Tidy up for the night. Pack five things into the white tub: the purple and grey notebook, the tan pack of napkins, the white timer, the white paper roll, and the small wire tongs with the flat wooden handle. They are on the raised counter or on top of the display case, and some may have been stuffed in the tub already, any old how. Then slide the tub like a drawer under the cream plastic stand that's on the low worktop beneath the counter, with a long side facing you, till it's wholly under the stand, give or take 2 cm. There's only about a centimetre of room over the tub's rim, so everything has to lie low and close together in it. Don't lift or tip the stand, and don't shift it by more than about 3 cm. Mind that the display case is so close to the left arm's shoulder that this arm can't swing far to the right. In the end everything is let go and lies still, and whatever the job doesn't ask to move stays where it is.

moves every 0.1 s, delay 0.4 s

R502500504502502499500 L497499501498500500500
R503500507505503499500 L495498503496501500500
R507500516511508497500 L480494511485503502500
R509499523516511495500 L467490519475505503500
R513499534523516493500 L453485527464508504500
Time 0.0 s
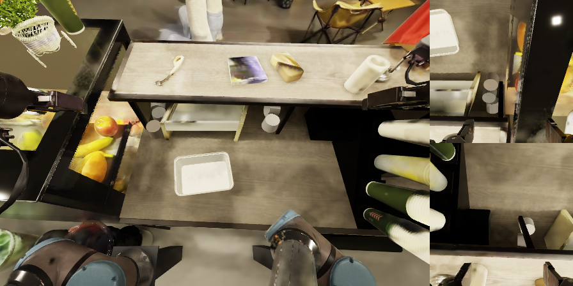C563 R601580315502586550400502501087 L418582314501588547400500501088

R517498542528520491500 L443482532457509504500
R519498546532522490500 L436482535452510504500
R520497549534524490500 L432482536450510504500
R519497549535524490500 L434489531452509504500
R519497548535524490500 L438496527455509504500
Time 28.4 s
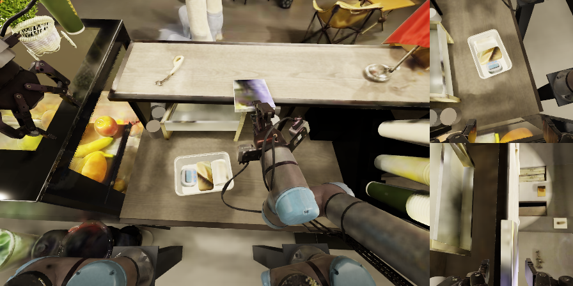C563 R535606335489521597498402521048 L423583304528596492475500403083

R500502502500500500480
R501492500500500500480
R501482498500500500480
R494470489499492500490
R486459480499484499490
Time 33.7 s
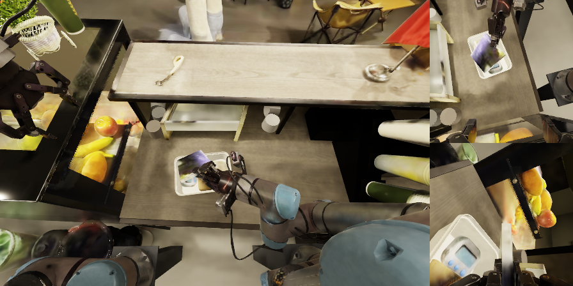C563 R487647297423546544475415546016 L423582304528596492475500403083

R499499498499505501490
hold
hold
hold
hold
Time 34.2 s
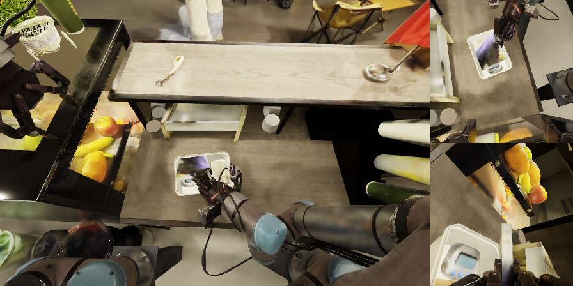C563 R485646295436547561492417555016 L423582304528596492475500403083

hold
hold
R501509501
R501516502500498500490
R501525502
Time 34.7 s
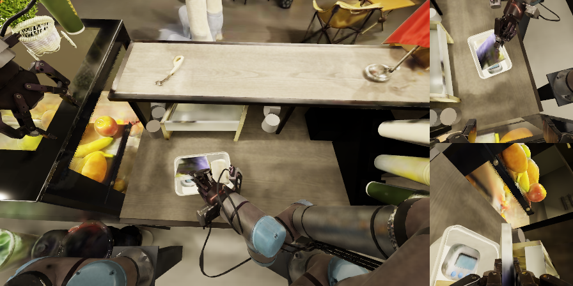C563 R485646294437547562494417556016 L423582304528596492475500403083

R501531502
R501531502
R501530501501500500490
R500521501501500500520
R500513500501500500520
R500507501501500500520
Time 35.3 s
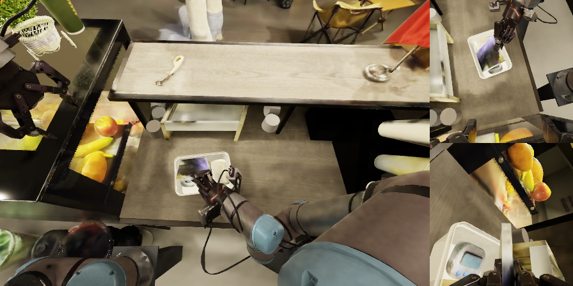C563 R485651295436547561493417556016 L423582304528596492475500403083

R500503500501500500520
R500501500500500500511
hold
R501495492
R502490484
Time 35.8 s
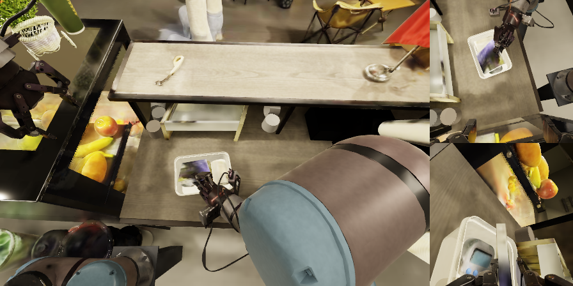C563 R485657295436546561493417555030 L423582304528596492475500403083

R504477475499499498500
R505466468499498497500
R505457476498497493500
R504453485497496491500
R502450499496495488500
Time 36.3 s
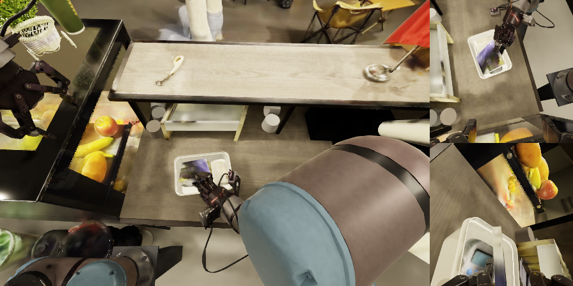C563 R485656294436546561493417555036 L423582304528596492475500403083

R499447509496494486500
R495443524495492483500
R492439535494491481500
R488433549493490478500
R485428559492489475500
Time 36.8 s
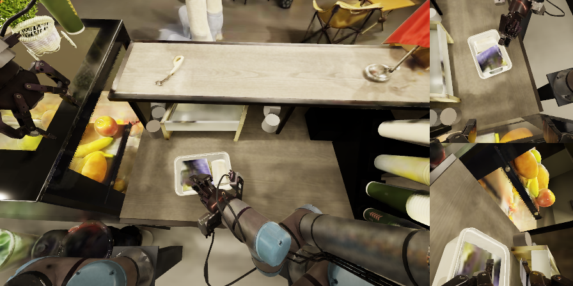C563 R486644289437552558485419556036 L423582304528596492475500403083

R484426569492488473500
R483426575491487471500
R483430582491487470500
R483435587491486470500
R483441592491486470500
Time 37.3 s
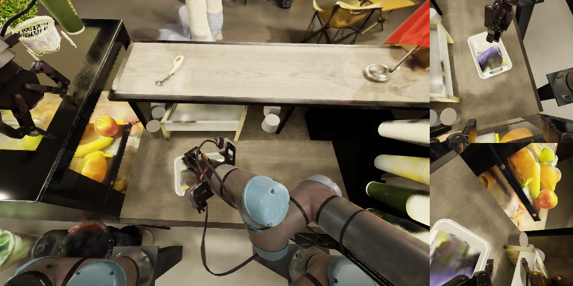C563 R482627301445568549463428559036 L423582304528596492475500403083

R483447596491486470500
R484454600491487470500
R484460602491487470500
R485468601490487471500
R486474599490487471500
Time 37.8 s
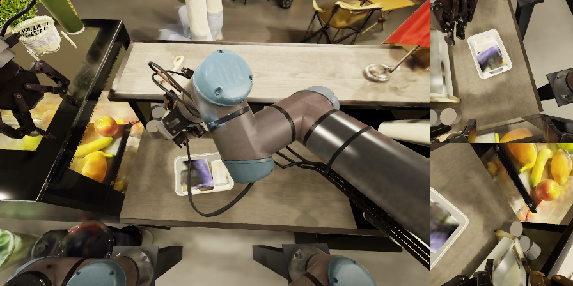C563 R476606327463586535435449557036 L423582304528596492475500403083

R488490589489489474500
R490505580489490476500
R494518558490493481500
R497527540492495486500
R499524523494497491500
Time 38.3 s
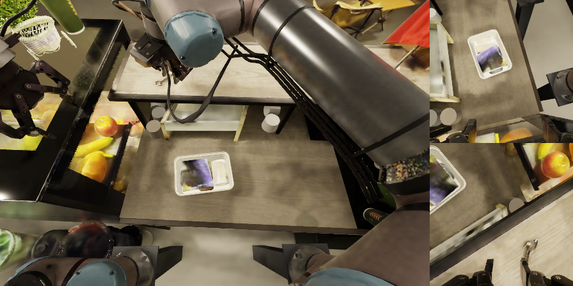C563 R471594358488597523417478551036 L423582304528596492475500403083

R500517512496498495500
R500510505498499498500
R500505502
hold
hold
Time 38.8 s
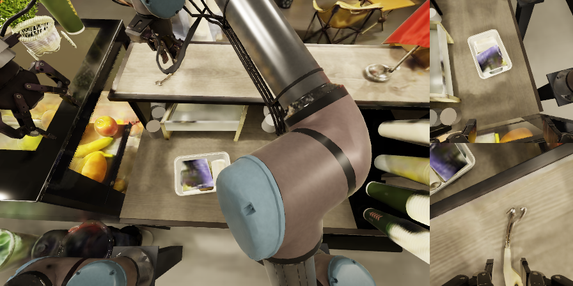C563 R468599375505599514411498545036 L423582304528596492475500403083

hold
R500509499
R500519498
R500523499
R501522499
R501516500
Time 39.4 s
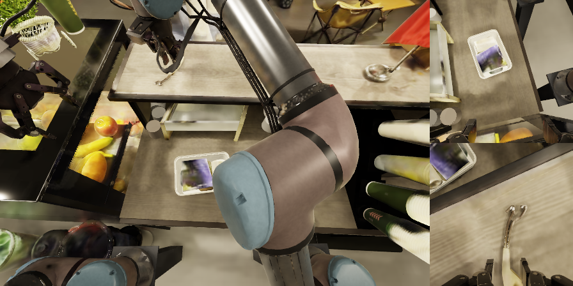C563 R468601376506599513411500545036 L423582304528596492475500403083

R501509500
R501504500500501500464
R501501500500501500464
R501500500500501500464
hold
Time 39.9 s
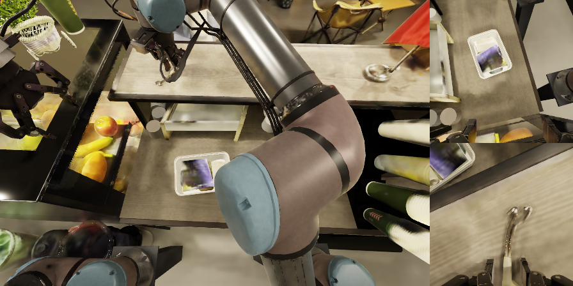C563 R468607376506599512411500545036 L423582304528596492475500403083

R501498498500500500480
R501498499500500500489
R501488499500500500489
R501479498500500500489
R503464484500504500490
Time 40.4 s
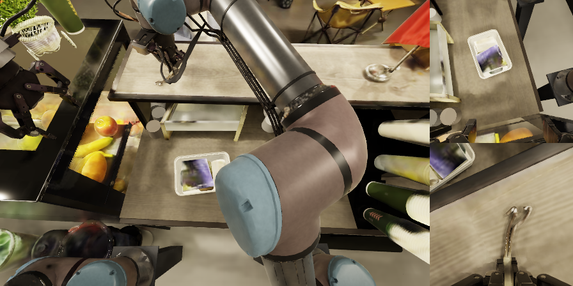C563 R469608376506599512411500545011 L423582304528596492475500403083

R505454470500507500490
R510461445500513500490
R513467424501517500490
R516480408501520500490
R518490399500522500490
R520499395500524500490
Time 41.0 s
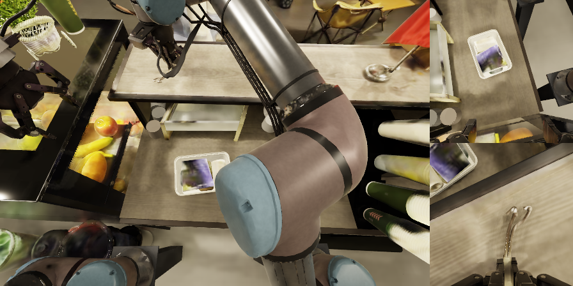C563 R469601373507599512412501547011 L423582304528596492475500403083

R521505393500525500490
R523517395501527500490
R525528398501528500490
R526544407501529500490
R527558415501529500490
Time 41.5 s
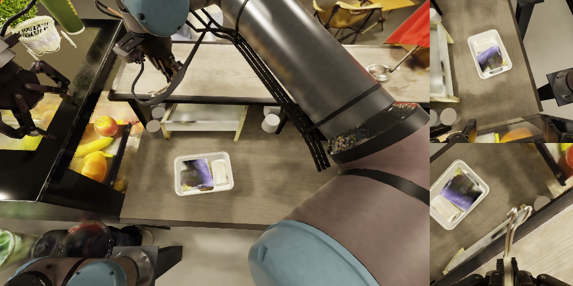C563 R474595347509599510423501564011 L423582304528596492475500403083

R528573430500529500490
R528583441500528500490
R527592454500527500490
R526597463500526500490
R525596470501524500490
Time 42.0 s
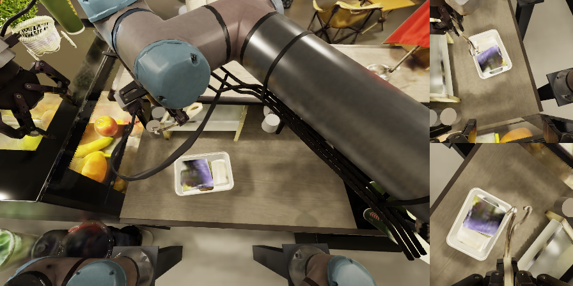C563 R481606318512599507445500584011 L423582304528596492475500403083

R524594475501523500490
R521581480501520500490
R518568484500517500490
R512548489500512500490
R508530493500507500490
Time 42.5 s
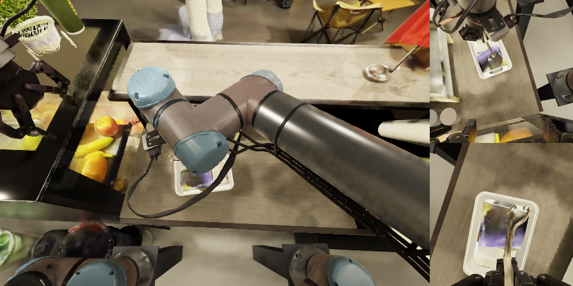C563 R489633304514599504470501595011 L423582304528596492475500403083

R504516496500504500490
R502507498
R501503499
hold
hold
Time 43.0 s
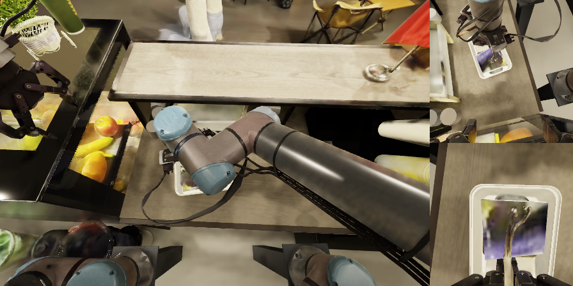C563 R494652300514599502485500599011 L423582304528596492475500403083

hold
hold
hold
R500503500
R500507500
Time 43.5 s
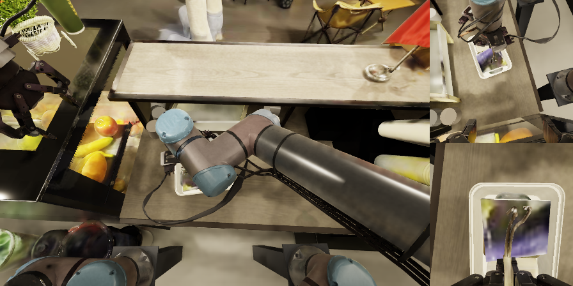C563 R494653299514599502487500599011 L423582304528596492475500403083

R499515501
R499523501
R499529502500501501490
R499533502
R499534501
R500533501
R500524501500500500523
R500515500500500500523
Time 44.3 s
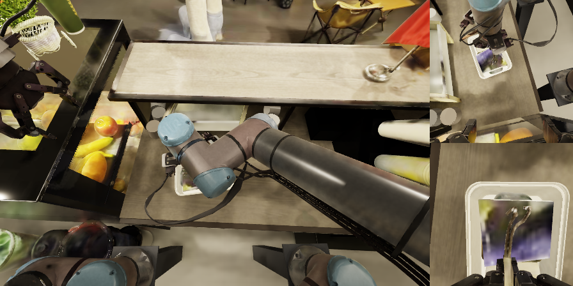C563 R494658300514599502487500599011 L423582304528596492475500403083

R500508500500500500523
R500504500500500500523
R500502500500500500512
hold
R499492500
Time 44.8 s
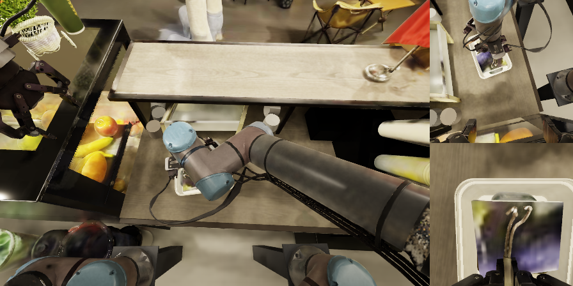C563 R494666300513599502488500599016 L423582304528596492475500403083

R498483500
R497472495504490496540
R496463491509481493540
R498468485514469489540
R500475481518461487540
R502485479520456485538
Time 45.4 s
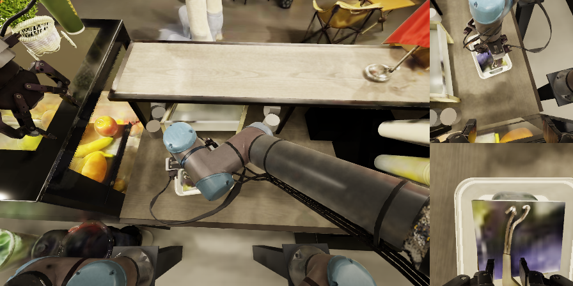C563 R494666300514599502488500599034 L423582304528596492475500403083

R503492477521453484524
R504497477522452483514
R504500477522452483513
R504501476522451482500
R504502476522451482500
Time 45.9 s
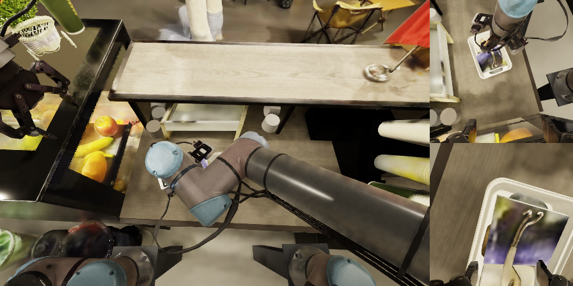C563 R493658295521596521457490590074 L423582304528596492475500403083

R504503475522451482500
R504503475522451483500
R504504475522453483500
R504503476522454483500
R504502478519460485500
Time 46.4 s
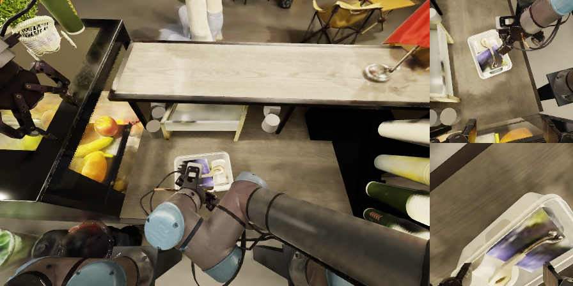C563 R494659289518584552417484554087 L423582304528596492475500403083

R504501481517465487500
R504500486512476491500
R503499491507485494500
R502499495504492497500
R501499497502496498500
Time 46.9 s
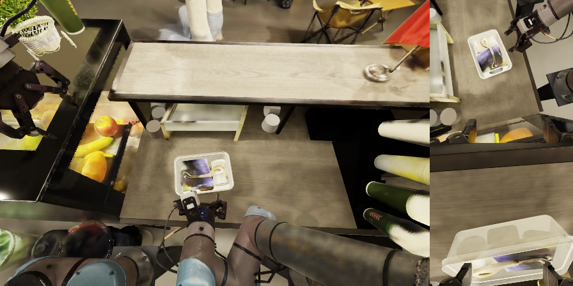C563 R495660282499568573400493505087 L423582304528596492475500403083

hold
hold
hold
hold
hold
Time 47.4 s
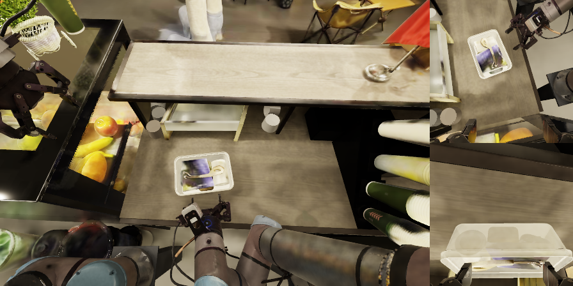C563 R496660279491562578401500489087 L423582304528596492475500403083

hold
R499508502
R499516503
R498533506
R498547509
R498551514
R498550519
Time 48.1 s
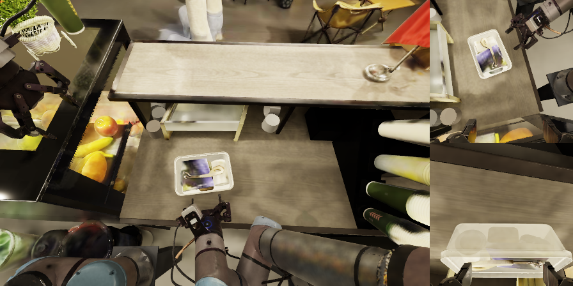C563 R496661279491562578401501488087 L423582304528596492475500403083

R495537526500504501500
R493524531500508501500
R491514541500512501500
R490507550500516501500
R492503559500514500500
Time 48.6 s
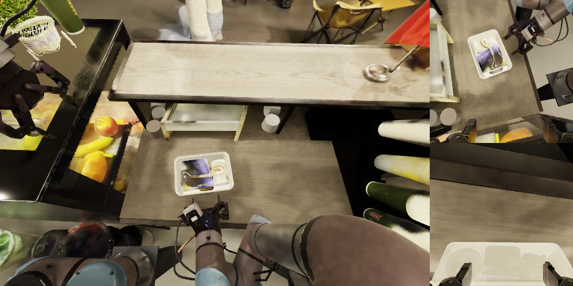C563 R495673282491562578401501488087 L423582304528596492475500403083

R495501564500512500500
R498500568500508500500
R501500569500505500500
R502500570
R504500570
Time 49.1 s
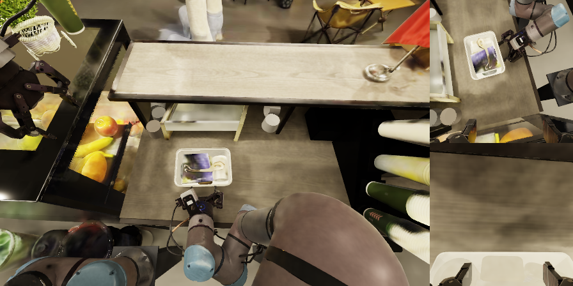C563 R493678294500562579400500499087 L423582304528596492475500403083

R504500570
R504500570500499500500
R504500570
R504500569
R504500565500498501500
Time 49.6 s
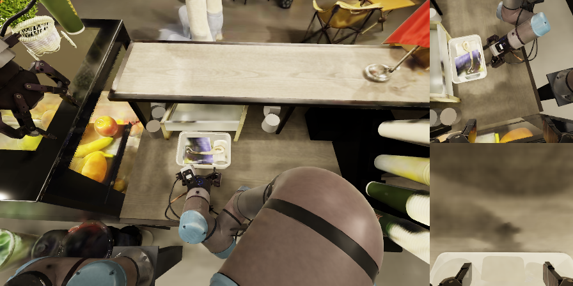C563 R493678315504562578400500505087 L423582304528596492475500403083

R504500561
R504500554
R503500550
R503500544
R503500541500499500500
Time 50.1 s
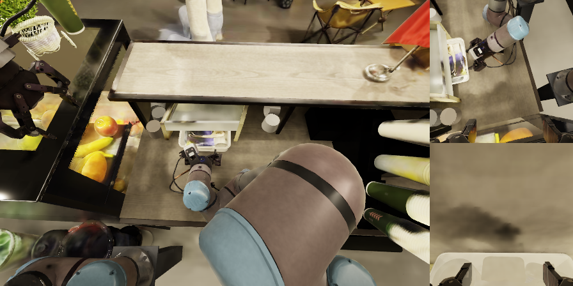C563 R494678335503562578400500504087 L423582304528596492475500403083

R502500530
R501500520
R501500512
R501500506
R501500504
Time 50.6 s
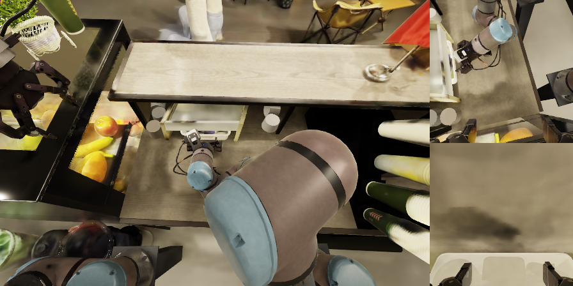C563 R494678349502562578400500503087 L423582304528596492475500403083

R501500502
hold
hold
hold
hold
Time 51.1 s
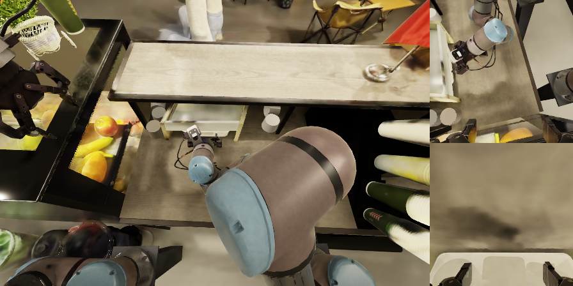C563 R495678353502562578400500502087 L423582304528596492475500403083

hold
R499498493
R499497485
R500491466498500500500
R501484449497500500500
R508473435495500500500
R514465425494500500500
R519460426494500500500
R523458429495500500500
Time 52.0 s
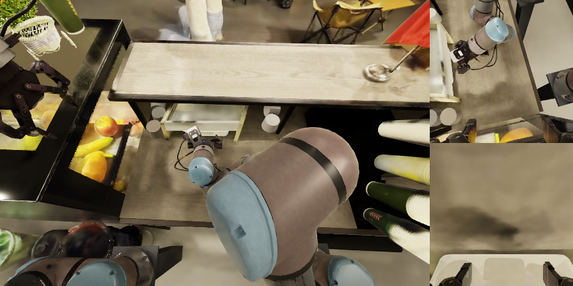C563 R495677350502563578400500502087 L423582304528596492475500403083

R522463441496500500500
R520468452497500500500
R514478468
R509486480
R505492489
